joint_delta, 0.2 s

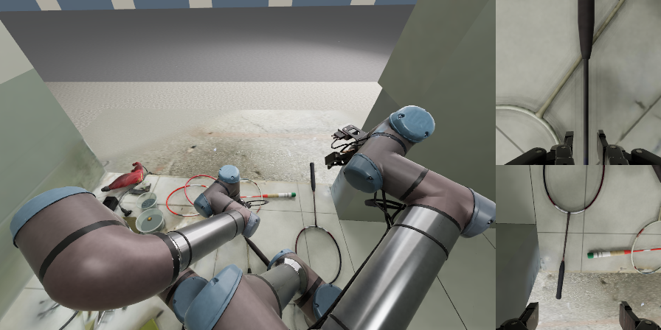R joints 46 -126 110 -94 -70 -40, 376 -256 418, 47 2 -88, 0 100 2, 88. L joints 57 -99 139 -130 -90 -74, 354 133 68, 1 0 -100, -68 74 0, 28. Camera -123 56 913, 70 2 -72, 5 -100 2

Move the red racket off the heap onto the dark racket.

L500516508476500501501
